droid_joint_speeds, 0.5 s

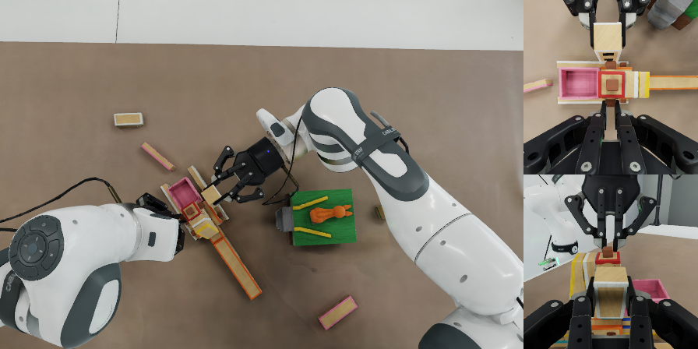R joints 6 52 21 -75 65 90 -121, 515 88 145, -59 81 -6, 81 59 -5, 32. L joints -27 -11 -2 -136 -15 136 40, 460 162 146, 10 -25 -96, -82 -57 6, 13. Camera 452 1 864, 15 -2 -99, 0 -100 2

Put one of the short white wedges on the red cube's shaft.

[0.00, 0.00, 0.01, 0.00, 0.00, 0.00, 0.00, 1.00, -0.02, 0.00, 0.02, 0.00, 0.00, 0.00, 0.00, 1.00]
